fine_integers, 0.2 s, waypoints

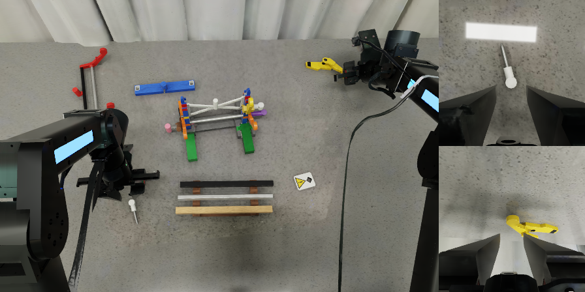R 628 -376 49, 62 7 -78, -11 99 0, 31. L 324 235 50, -29 2 -96, 1 100 1, 32. Camera 148 36 761, 37 -4 -93, -9 -100 0
62788,-37622,4877,-1343,24616,510,3143,32381,23451,5039,-176,-28431,-212,3247

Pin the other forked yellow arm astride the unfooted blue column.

62917,-37595,4318,-1371,24625,505,3222,32388,23441,4465,-197,-28448,-221,3248
